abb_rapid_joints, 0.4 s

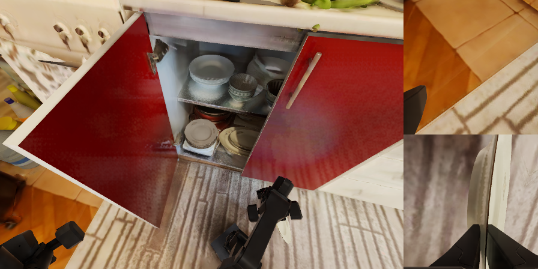R joints -76 58 41 -59 18 -43, -8 -426 105, -25 -31 -92, -53 -75 39, 3. L joints 1 70 73 -44 -1 -1, 353 232 284, 76 2 -65, 3 -100 0, 86. Camera 61 -107 856, 48 -34 -81, -58 -82 0
T_ROB_R: MoveAbsJ [-75.8,58.0,41.1,-58.6,18.3,-42.5], vmax, fine, tool0;
T_ROB_R: g_MoveTo 2.6;
T_ROB_L: MoveAbsJ [0.6,70.1,73.2,-43.6,-0.7,-1.1], vmax, fine, tool0;
T_ROB_L: g_MoveTo 86.0;

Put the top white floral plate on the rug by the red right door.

T_ROB_R: MoveAbsJ [-77.3,56.1,35.2,-48.5,18.2,-52.8], vmax, fine, tool0;
T_ROB_R: g_MoveTo 0.0;
